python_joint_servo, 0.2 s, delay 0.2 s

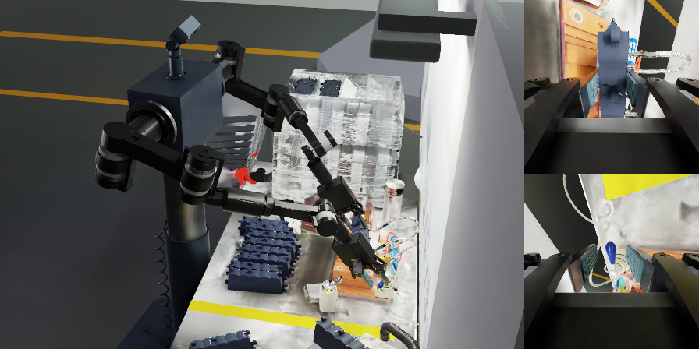R joints -17 89 -26 87 42 114, 762 -110 125, 48 28 -83, -88 7 -48, 43. L joints 11 105 -37 130 -80 17, 645 110 165, 46 26 -85, 83 22 52, 34. Torso joints 332. Base. Head 8 45. Camera 988 -1757 1425, -30 82 -49, 94 35 0
right.servo_j([-0.293, 1.556, -0.449, 1.511, 0.725, 1.982])
right.gripper.move(0.043)
left.servo_j([0.184, 1.826, -0.644, 2.274, -1.393, 0.289])
left.gripper.move(0.034)
torso.move(0.332)
base.move(0.000, 0.000, 0.000)
head.move(0.138, 0.783)

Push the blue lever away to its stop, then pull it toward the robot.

right.servo_j([-0.318, 1.603, -0.382, 1.507, 0.674, 1.948])
right.gripper.move(0.034)
left.gripper.move(0.029)
head.move(0.137, 0.782)
